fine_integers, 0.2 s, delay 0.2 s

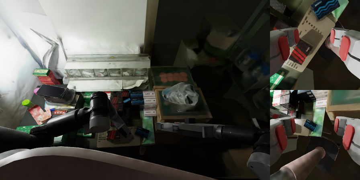R 351 -102 209, 28 51 -82, 32 -85 -42, 106. L 305 117 88, 6 -17 -98, -68 -73 8, 89. Base. Head 12 54. Camera 79 17 878, 56 12 -82, 21 -98 0
35094,-10216,20926,-25808,-3401,-4888,10598,30484,11662,8830,27962,-10905,1742,8937,0,0,0,2087,9414

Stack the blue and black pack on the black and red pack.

35068,-10229,20899,-25821,-3380,-4864,10600,32253,7617,8944,24089,-16887,2433,7715,-1,0,-5,2078,9408
